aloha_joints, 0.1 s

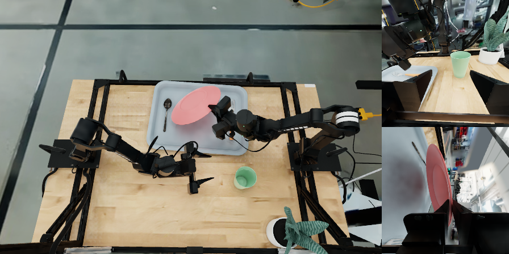R joints -10 91 36 39 30 -83, 164 -60 171, 65 72 -23, 13 19 97, 3. L joints -14 114 50 53 -22 1, -72 -53 127, 12 -98 -18, -99 -10 -10, 77. Camera -305 26 1031, 40 -1 -91, 1 -100 1
[-0.240, 1.987, 0.873, 0.930, -0.376, 0.025, 0.96, -0.178, 1.584, 0.634, 0.676, 0.528, -1.449, 0.04]

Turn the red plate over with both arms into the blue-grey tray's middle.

[-0.199, 2.319, 1.038, 1.217, -0.203, 0.004, 1.00, -0.177, 1.583, 0.636, 0.678, 0.534, -1.444, 0.00]
